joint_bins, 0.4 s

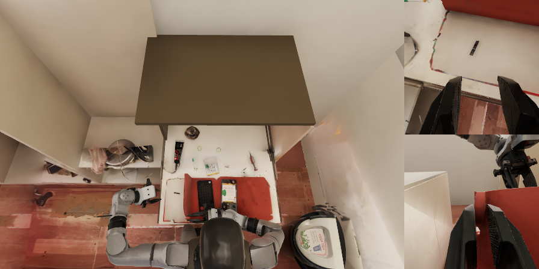R joints -27 -31 72 -5 34 -29 24, 121 103 107, -4 98 20, 100 4 -3, 10. L joints -2 93 -16 12 -48 -17 -72, 218 241 85, 18 -68 -71, -98 -22 -3, 33. Camera 56 59 1055, 43 -1 -90, -1 -100 1

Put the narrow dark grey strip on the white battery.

128 128 128 128 128 128 128 0 56 80 102 145 182 134 94 75
